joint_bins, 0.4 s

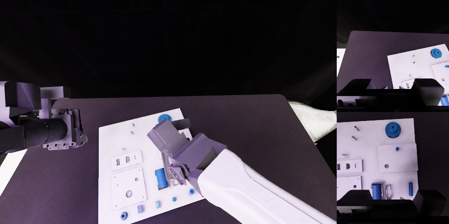R joints 38 97 73 -48 10 28, 277 -49 82, 36 5 -93, 14 -99 0, 39. L joints 0 88 79 -46 0 0, 368 250 167, 58 0 -82, -1 -100 -1, 33. Camera 166 -20 565, 58 -2 -81, -7 -100 -3

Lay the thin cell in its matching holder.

96 116 96 150 120 101 134 128 128 128 128 128 128 111
